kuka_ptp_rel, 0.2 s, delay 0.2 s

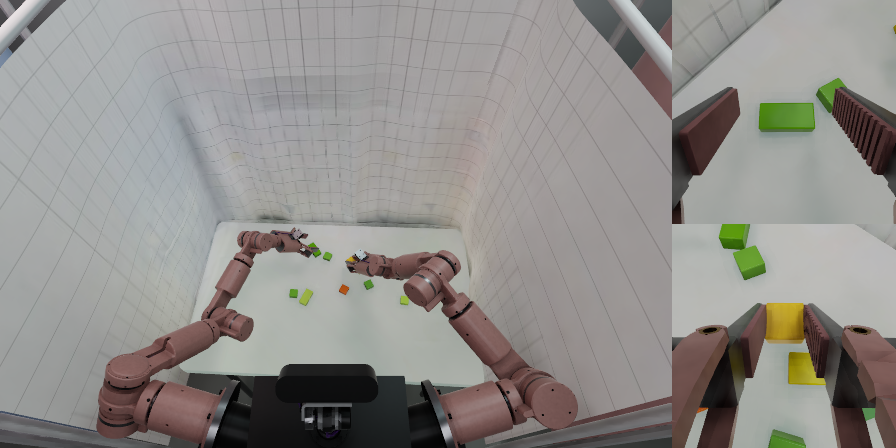R joints -152 -113 113 -75 46 9 134, 555 -67 62, 51 40 -76, 64 -77 2, 27. L joints -137 -111 83 -51 -14 58 39, 628 87 70, 40 -56 -73, -82 -57 0, 66. Camera -132 -23 1340, 55 1 -83, 0 -100 -1

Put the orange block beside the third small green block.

R: PTP_REL {A1 -1.29, A2 -2.51, A3 -1.19, A4 4.24, A5 4.99, A6 -1.12, A7 -4.02}
R: GRIP(15.7)
L: GRIP(66.8)
